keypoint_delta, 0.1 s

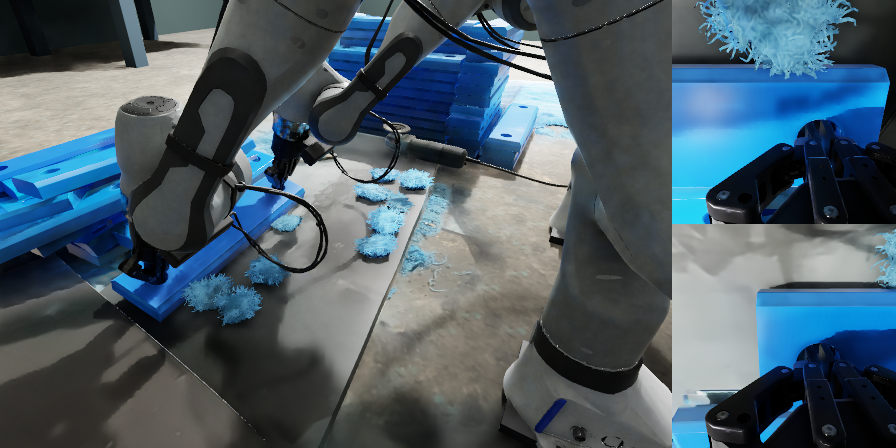R -151 453 888, -27 95 14, -44 1 -90, 8. L -325 455 532, -27 95 13, -44 0 -90, 8. Camera 501, 0 54 84, 100 0 0

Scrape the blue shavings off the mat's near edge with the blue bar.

R502504500557510486545510461 L504502499544510461556510487
